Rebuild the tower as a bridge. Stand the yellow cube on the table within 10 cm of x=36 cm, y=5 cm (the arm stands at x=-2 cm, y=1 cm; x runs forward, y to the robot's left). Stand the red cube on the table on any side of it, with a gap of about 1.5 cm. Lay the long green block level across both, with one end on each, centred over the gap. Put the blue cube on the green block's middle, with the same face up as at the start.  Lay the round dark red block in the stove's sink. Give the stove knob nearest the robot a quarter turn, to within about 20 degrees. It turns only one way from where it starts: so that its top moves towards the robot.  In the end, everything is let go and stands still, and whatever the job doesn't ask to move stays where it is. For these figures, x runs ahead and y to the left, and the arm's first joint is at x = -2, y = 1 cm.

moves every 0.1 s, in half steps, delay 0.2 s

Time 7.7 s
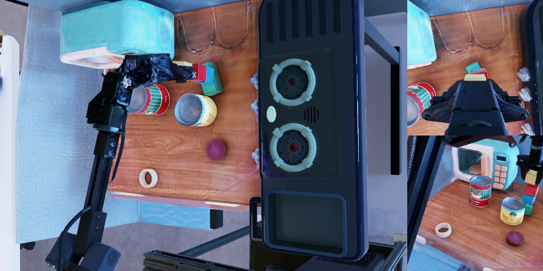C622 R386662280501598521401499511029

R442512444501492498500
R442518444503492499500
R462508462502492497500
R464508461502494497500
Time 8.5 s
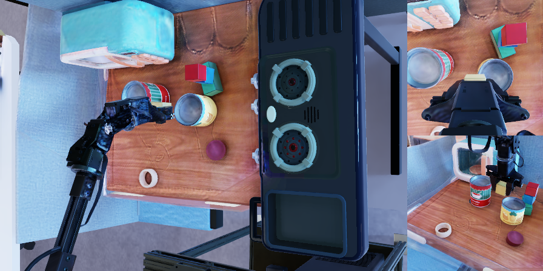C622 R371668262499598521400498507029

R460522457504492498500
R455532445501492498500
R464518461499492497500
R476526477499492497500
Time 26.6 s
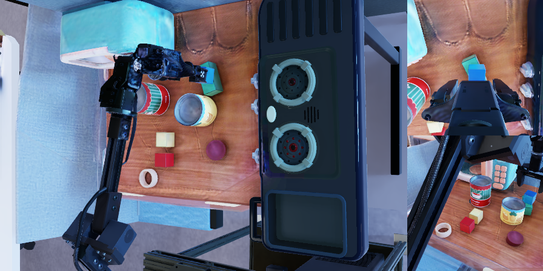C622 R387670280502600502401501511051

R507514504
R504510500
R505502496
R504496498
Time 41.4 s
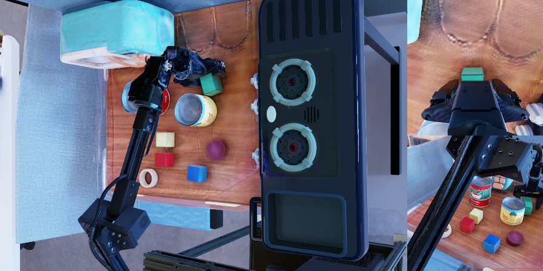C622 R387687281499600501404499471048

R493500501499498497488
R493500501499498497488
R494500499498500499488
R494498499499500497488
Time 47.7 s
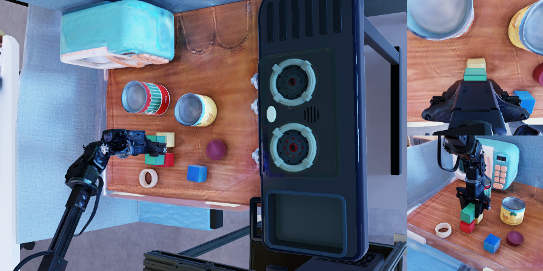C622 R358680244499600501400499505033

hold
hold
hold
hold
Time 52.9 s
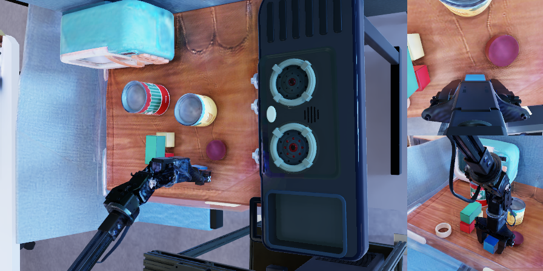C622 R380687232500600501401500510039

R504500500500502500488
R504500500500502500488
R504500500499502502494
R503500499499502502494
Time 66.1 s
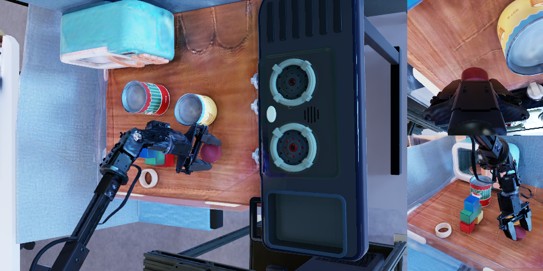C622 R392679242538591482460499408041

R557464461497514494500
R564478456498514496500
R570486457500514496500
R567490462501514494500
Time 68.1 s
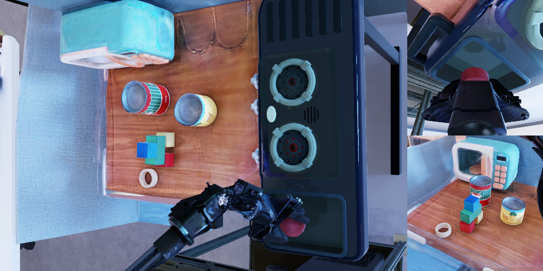C622 R436676213538585463429500429041

R503512499
R503514499
R503516499
R502516501
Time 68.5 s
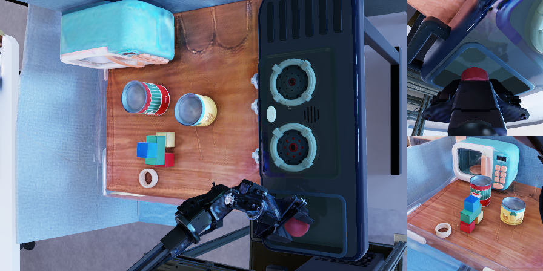C622 R436679212538585462429501430041

R500516500
R502510501
R502506501
hold
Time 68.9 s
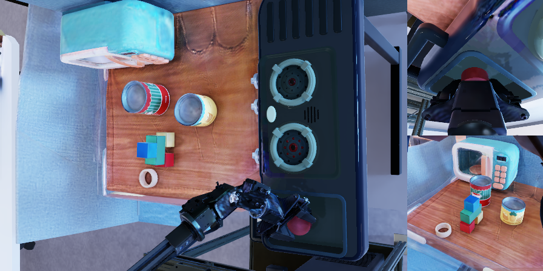C622 R436682212538584462428500430041

hold
hold
R502500501501500498514
R500500500500502500512
R500500500500500500508
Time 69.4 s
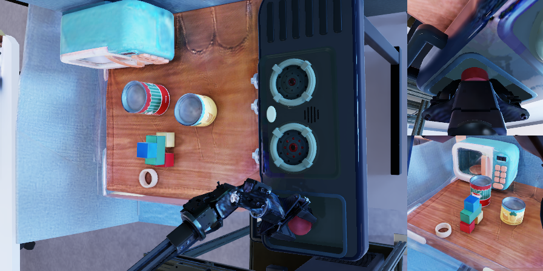C622 R436683212538584462429501430042

hold
hold
hold
R500470500
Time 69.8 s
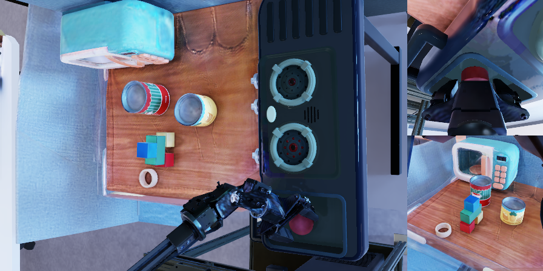C622 R436683212538584462429501430051

R501442503503502499500
R495430509500494509500
R488426516499484518500
R472446533499480522500
R457462547498478524500
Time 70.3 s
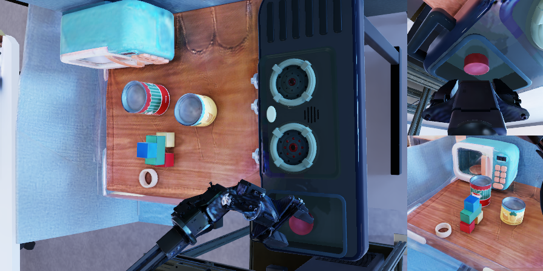C622 R436675212536585461433495426051

R448484556495476525500
R441498563494474527500
R440502562494472527500
R440508558491472527500
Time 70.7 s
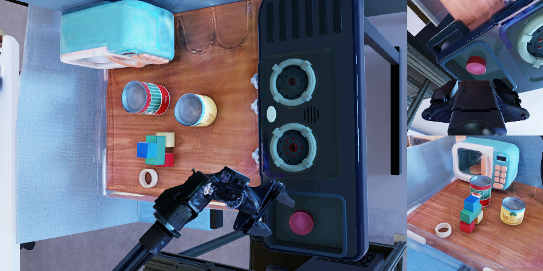C622 R429668221527589464447483417051

R439506560491472527500
R439504560491474527500
R439504560493474528500
R437506559493474528500
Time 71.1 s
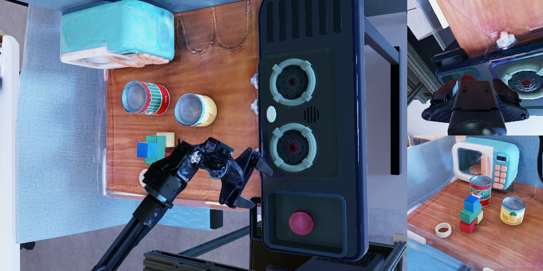C622 R421669230519591463464472411051

R440518553491474527500
R444530546491474527500
R463524529495482518500
R478530515497486514500
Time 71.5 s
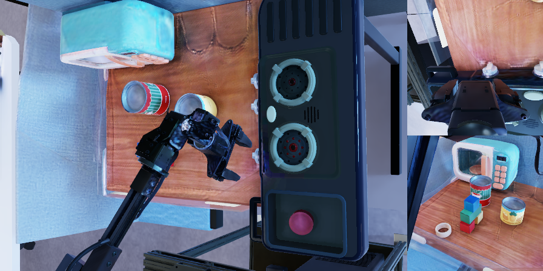C622 R411671241509592462485463408051

R485532510498486515500
R488536509498488515500
R490530510499490513500
R495524504500496509500
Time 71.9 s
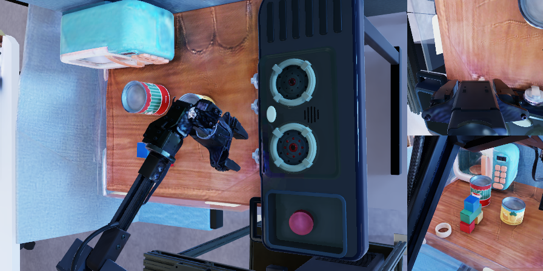C622 R408677243504591459498459409051

R500516500
R504512498
R506510494499500502500
R506510494
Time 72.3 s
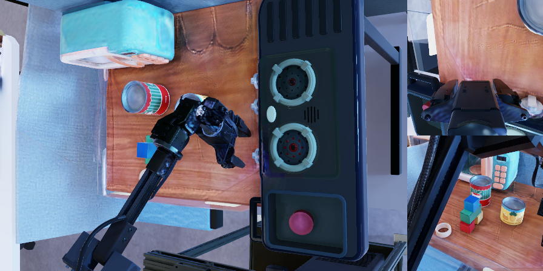C622 R408680244503591459503459409051

R507512492
R504510493
R500504496
R498502499
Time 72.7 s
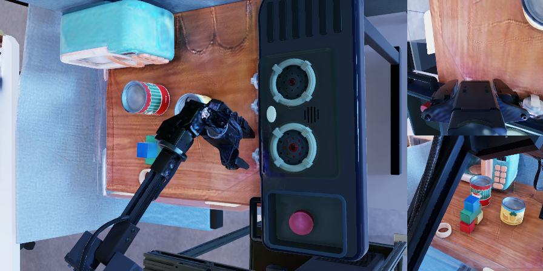C622 R409682243502591459502459409051

hold
hold
R503504499
R508508498
R513510498
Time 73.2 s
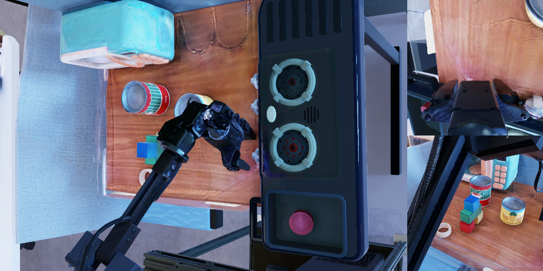C622 R410683243502591459503459409051

R514510496
R511510497
R505506498499500502494
R502502501500500500494
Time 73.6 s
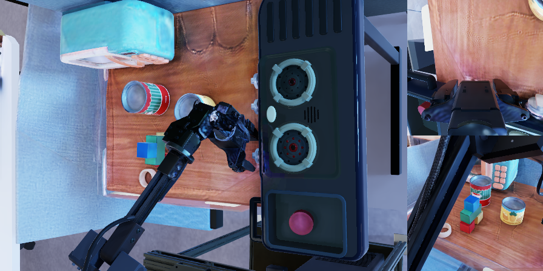C622 R411684242501591459503459409051

R499500502502500501488
R499498502502498501488
R501498503500500500488
R499500502500500500488
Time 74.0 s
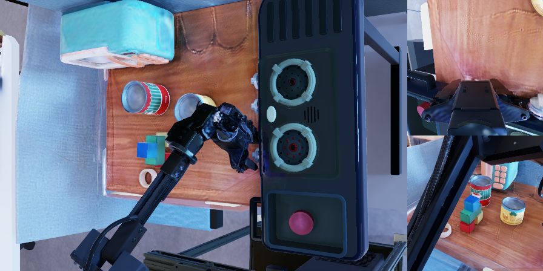C622 R412685242501591459503459409039

R500498500502500501488
R499500502502500501488
R500500504502498501494
R501498503502500501494
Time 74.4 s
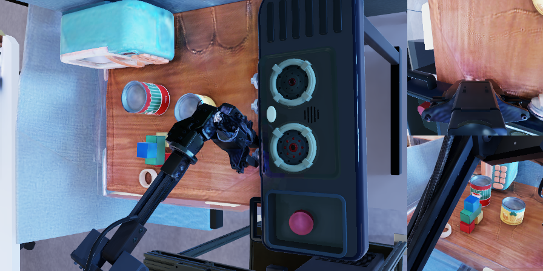C622 R412685241501591458503458409029

R501500503502500501494
R498500503503498499504
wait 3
R500498504
hold
hold
R498494503518500501500
R496490507535502504500
R500488504540502502500
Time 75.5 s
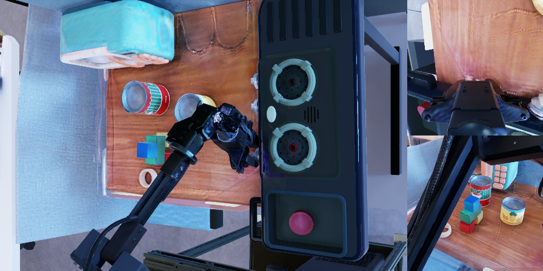C622 R412685241501592460503460408029

R501488503540502502500
R503492502540502502500
R502494501538502501500
R503492502538502501500
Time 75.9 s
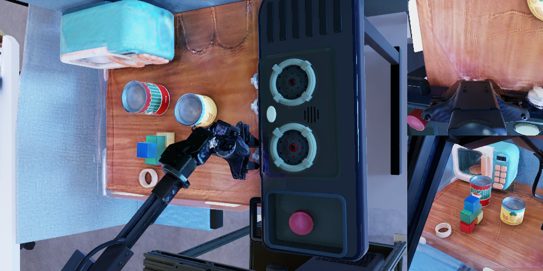C622 R412685241501599483503483401029

R503490502538502501500
R502492501538502501500
R503494499538502501500
R504494498537502500500
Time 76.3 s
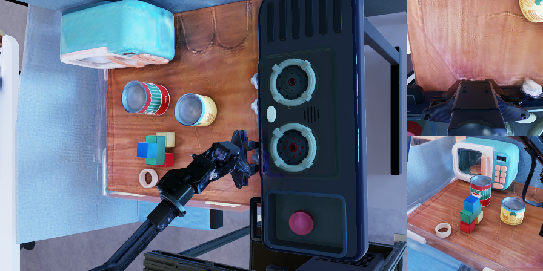C622 R412685241500600510503510401029

R503494499537502500500
R504494500522502501524
R504496500506502501524
R500494500502502501516
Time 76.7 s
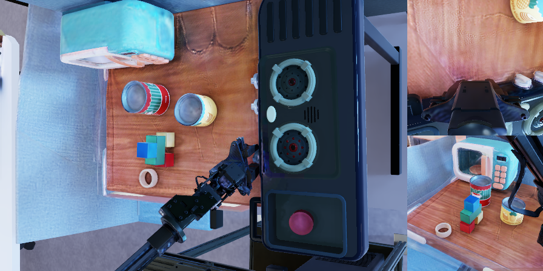C622 R412685241500594534504534406032

R499496502
R501494503
R499494502
R499494502
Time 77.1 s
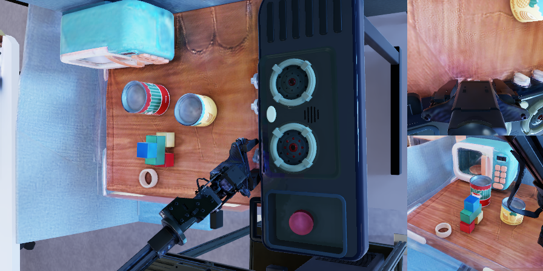C622 R412685241500594535504535406051

R495496504483500502500
R491498504466498504500
R490496506461496501500
R494496506463498500500
R493498505462498499500
R494500503461498501500
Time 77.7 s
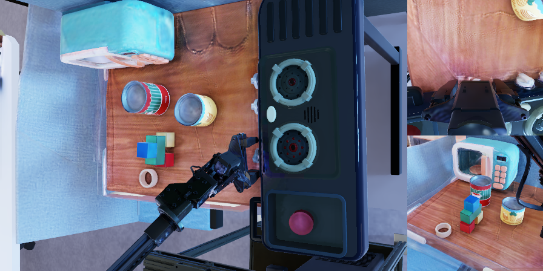C622 R412683242500599514502514401051

R493504505461498501500
R492506502459498500500
R492508502460498498500
R493508501460498498500
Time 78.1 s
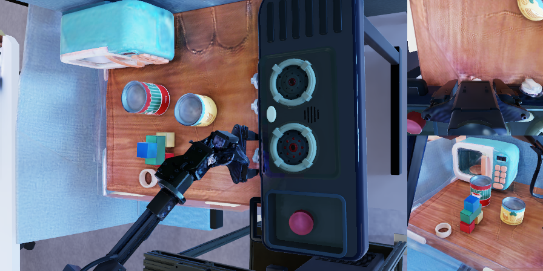C622 R412683242500600492503492400051

R493508501460498498500
R491512500460500498500
R494508499475500500494
R494506499488498500494
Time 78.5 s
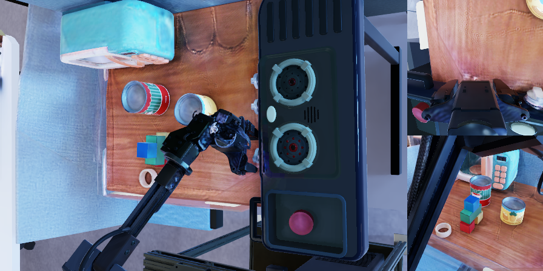C622 R412684242500594466503466406051

R495500497494500499488
R497496498496500500488
R495496497496500500488
R495496497496500500488
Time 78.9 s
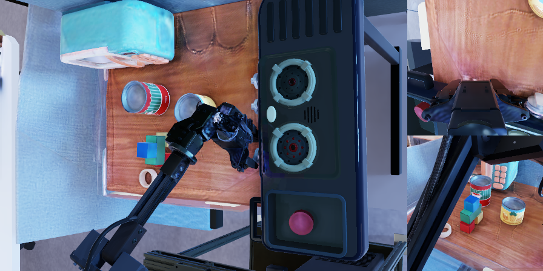C622 R412685242500592461503461408040

R496498500496500500488
R495498502498500499488
R495498502498500499488
R495498502498500499494
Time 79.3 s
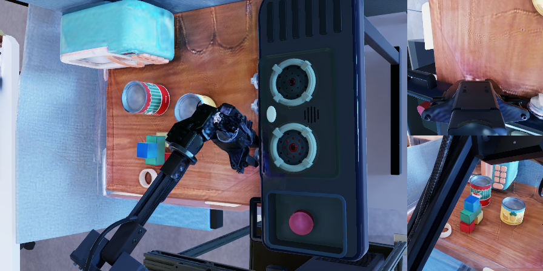C622 R412685242500591459503459409029

R495498502497500501494
R497496501515500502494
R498494499533500503504
R502494501541502500500
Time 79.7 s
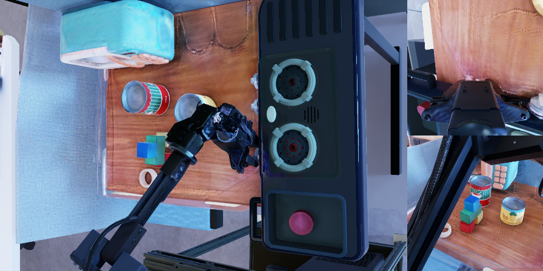C622 R412685242501591460503460409029

R501490503540502502500
R501492503540502502500
R502492501540502502500
R503492502538502501500
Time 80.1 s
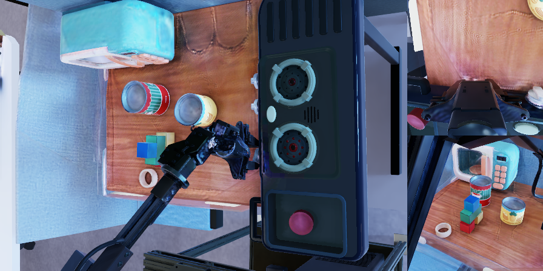C622 R412685241501599483504483401029

R502492501537502503500
R502492501537502503500
R503494499538502501500
R503494499537502500500
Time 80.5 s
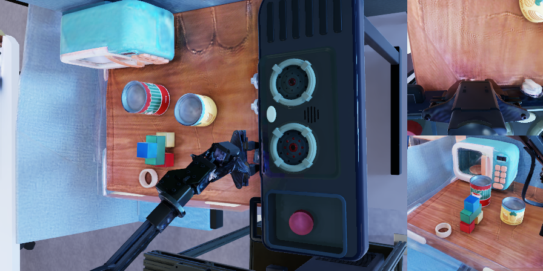C622 R412685241500600510504510401029

R504494500537502500500
R502494501522502501500
R503496499506502501500
R502496501
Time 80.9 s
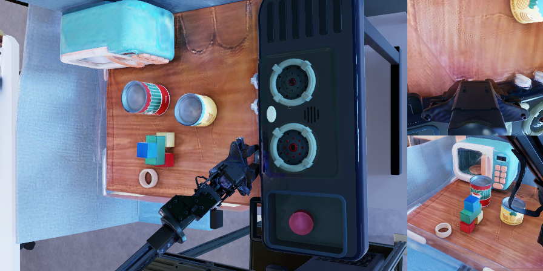C622 R412685241499594533503533406029

R499496502
R502496501
R502494504
R501496503
R502496501
R501496503
R501496503
R502496501
R501496503
R501496503
R501496503502502501524
R502496501502502501524
R502496501502502501516
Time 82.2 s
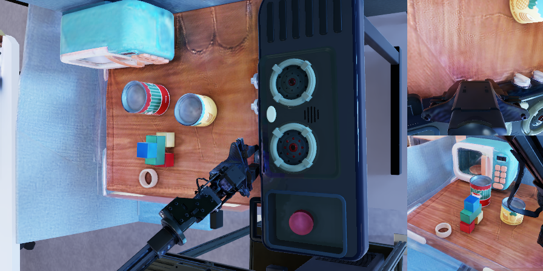C622 R412685241499594535504535406032

R501496503
R499496502
hold
hold
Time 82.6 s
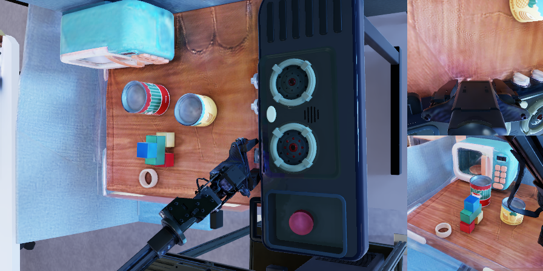C622 R412685242500594535504535406051

R485480494499500502500
R470466488498498503500
R463438488
R459420488
R462406499501494498500
R468402505502494497500
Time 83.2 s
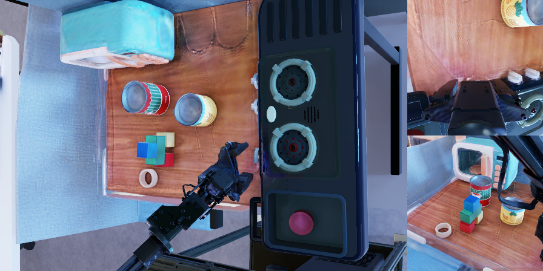C622 R409677240500593536501536407051

R478438506502496497500
R488470505
R491494500
R494498499
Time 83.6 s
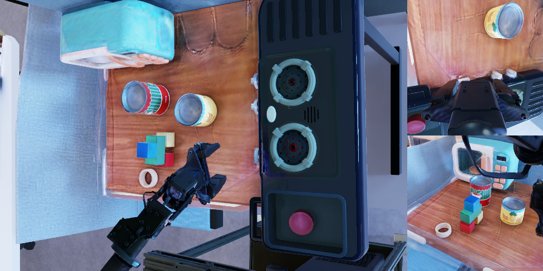C622 R404663240500593537503537407051

R494498499
R494500499
R494500499
R492498498
R497500498
R497500498
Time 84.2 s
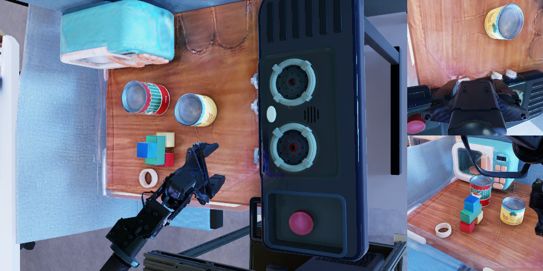C622 R404663240500593537503537407051

R497500498
R497500498
hold
R497500498
hold
R497500498
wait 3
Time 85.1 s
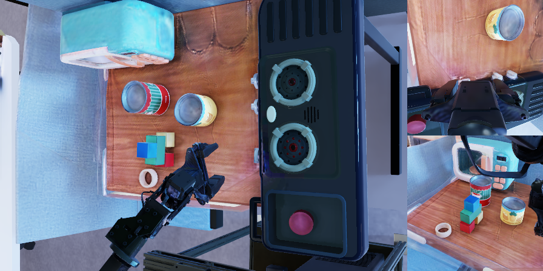C622 R404663240500593536503536407051

hold
hold
hold
hold
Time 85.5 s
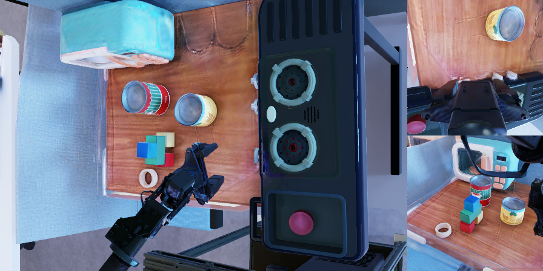C622 R404663240499593536503536407051

hold
hold
hold
hold
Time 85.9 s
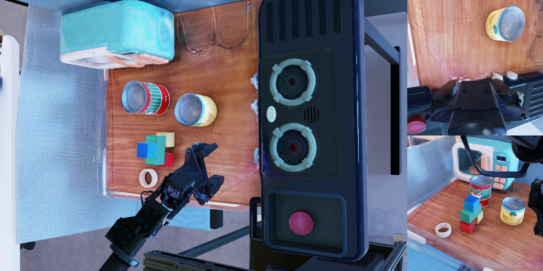C622 R404663240499593536503536407051

hold
hold
hold
hold
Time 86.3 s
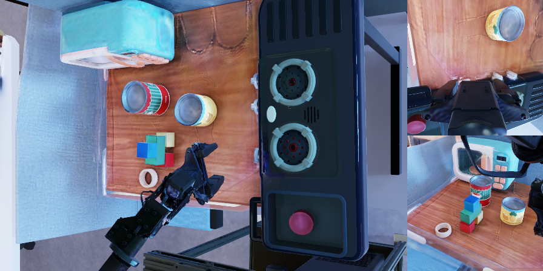C622 R404663240499593536503536407051

done
